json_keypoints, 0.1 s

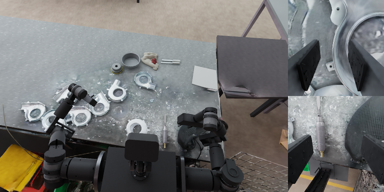R 330 -253 185, 12 21 -97, 1 -98 -21, 59. L 525 419 32, 21 -12 -97, -51 -86 0, 33. Camera -99 -6 1216, 52 2 -86, 7 -100 2
{"right": {"points": [314.8, -278.4, 301.8, 329.3, -214.3, 193.9, 329.9, -291.6, 177.0]}, "left": {"points": [499.6, 433.1, 148.5, 511.2, 395.7, 32.0, 538.6, 441.3, 32.3]}}

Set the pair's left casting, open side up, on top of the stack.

{"right": {"points": [314.9, -278.6, 301.7, 329.4, -213.8, 194.0, 329.9, -292.0, 176.9]}, "left": {"points": [499.7, 433.0, 143.2, 519.6, 410.0, 26.7, 529.9, 427.2, 26.8]}}
